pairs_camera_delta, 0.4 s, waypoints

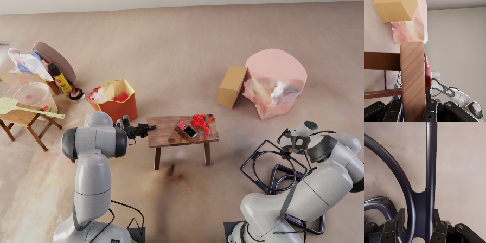R 681 223 1399, 1 58 81, 71 -58 40, 46. L -165 43 1245, 98 -17 13, 3 -52 -86, 28. Camera 1365, 0 -56 -83

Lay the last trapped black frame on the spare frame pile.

R: position x=+30 y=+43 z=-35 rotation rx=+1.3 ry=-5.3 rz=-7.3 grip=-40 | L: position x=+0 y=+1 z=+23 rotation rx=-1.6 ry=+1.0 rz=-0.6 grip=-28
